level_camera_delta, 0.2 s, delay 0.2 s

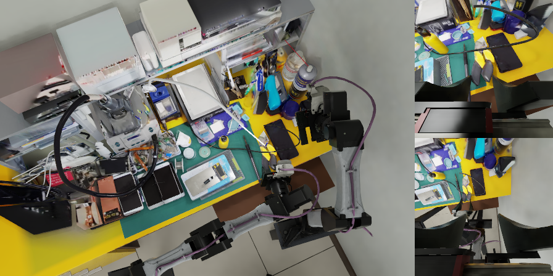R 322 1170 348, -12 91 41, 97 1 25, 83. L 222 1416 284, -15 36 92, 99 8 12, 53. Camera 1463, -1 96 27, 100 1 0

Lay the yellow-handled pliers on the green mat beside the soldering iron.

R498491504504499502501 L492513509501495501459
